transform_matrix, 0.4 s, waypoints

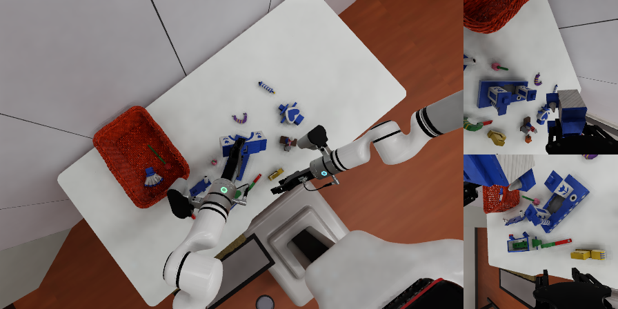R 263 -20 91, 9 67 -74, -2 -74 -67, 47. L 424 18 221, 38 -65 -66, 54 -42 73, 36. Camera 381 80 825, 8 -6 -100, -61 -79 0
right matrix: 0.996 -0.018 0.089 0.263 -0.073 -0.739 0.669 -0.020 0.053 -0.673 -0.738 0.091; gripper: 0.047
left matrix: 0.749 0.540 0.384 0.424 0.634 -0.417 -0.651 0.018 -0.191 0.731 -0.655 0.221; gripper: 0.036

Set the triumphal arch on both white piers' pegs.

right matrix: 0.996 -0.018 0.088 0.263 -0.072 -0.740 0.669 -0.020 0.053 -0.673 -0.738 0.091
left matrix: 0.548 0.753 0.364 0.424 0.752 -0.254 -0.608 0.021 -0.366 0.607 -0.706 0.208; gripper: 0.000
